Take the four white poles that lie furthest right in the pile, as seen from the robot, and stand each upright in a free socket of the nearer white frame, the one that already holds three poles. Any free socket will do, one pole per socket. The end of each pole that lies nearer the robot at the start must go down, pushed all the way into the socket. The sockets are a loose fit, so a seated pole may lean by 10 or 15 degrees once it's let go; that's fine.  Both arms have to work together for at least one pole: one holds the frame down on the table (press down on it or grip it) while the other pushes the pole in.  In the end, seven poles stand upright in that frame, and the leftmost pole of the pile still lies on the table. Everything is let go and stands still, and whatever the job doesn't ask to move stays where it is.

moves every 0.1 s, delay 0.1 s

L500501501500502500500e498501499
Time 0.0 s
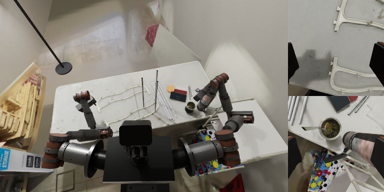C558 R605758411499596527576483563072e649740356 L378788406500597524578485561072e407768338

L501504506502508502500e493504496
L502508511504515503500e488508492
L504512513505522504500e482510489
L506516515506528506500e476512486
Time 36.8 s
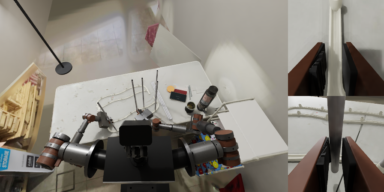C558 R471814412442536573579501562011e589765346 L416835391553583518530501405016e360778302

R470489505501497500500e476489509
R488495502e490495504
R497498500
hold
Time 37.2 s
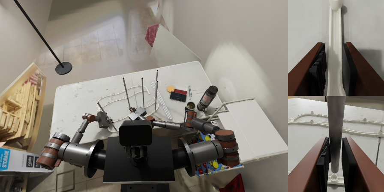C558 R462811412440535571576501564011e580762349 L416835391553583518530501405016e360778302

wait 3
R500501500
R499502500
R499503500
R499503500
R499502500
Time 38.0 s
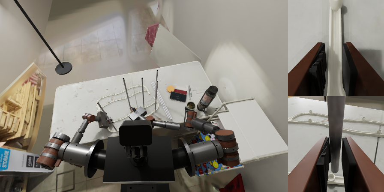C558 R463812413440535572577500564011e580762349 L416835391553583518530501405016e360778302

R499502500
R499502500
R499502500
R499503499
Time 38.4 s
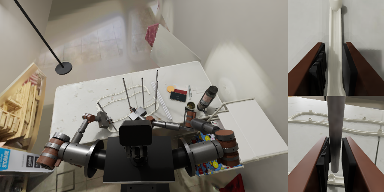C558 R462813413440535572577500564011e579762349 L416835391553583518530501405016e360778302

R500503500
R499502500
R499502500
hold
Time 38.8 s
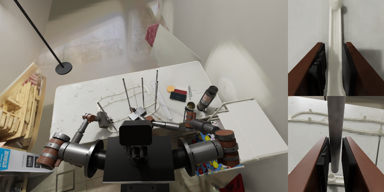C558 R462814413440535572577500564011e578762348 L416835391553583518530501405016e360778302

hold
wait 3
R499504499
R499508498
R499509498
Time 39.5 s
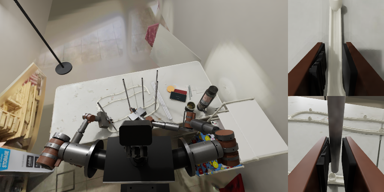C558 R462815413440535572577500564011e578763347 L416835391553583518530501405016e360778302

R499505499
R499504499
R499506499
R499506499
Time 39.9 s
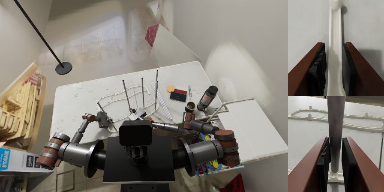C558 R461818413440535572577500564011e576763346 L416835391553583518530501405016e360778302

R499505499
R499504499
R500504499
R500504500
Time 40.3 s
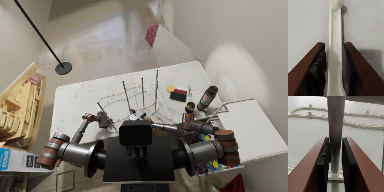C558 R461820412440535572577500564011e575764345 L416835391553583518530501405016e360778302

R500504500
R500503500
R500503500
hold
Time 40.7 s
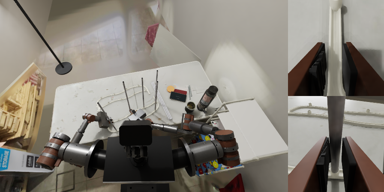C558 R461821412440535572577500564011e574764344 L416835391553583518530501405016e360778302

R500502500
R500502500
R500503500
R500503500
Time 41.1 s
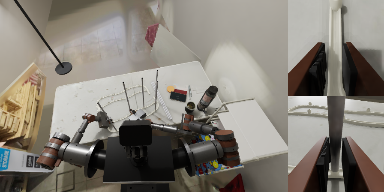C558 R461822412440535572577500564011e574764343 L416835391553583518530501405016e360778302

R500502499
R500502499
R500502500
R501502500
